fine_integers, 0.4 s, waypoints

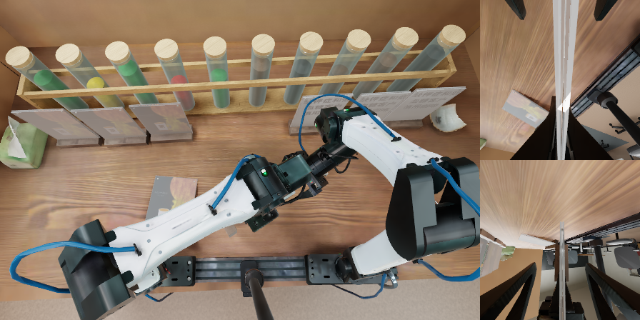R 202 -93 120, -39 67 -63, -86 -51 -1, 71. L 143 1 148, -2 4 -100, -85 -53 0, 6. Camera 62 27 786, 31 -1 -95, -2 -100 0
20166,-9294,11982,-21731,12304,10359,7114,14261,87,14831,-27233,15194,561,594

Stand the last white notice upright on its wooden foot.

19591,-8383,11535,-21696,12291,10520,7188,14261,87,14831,-27233,15194,561,0
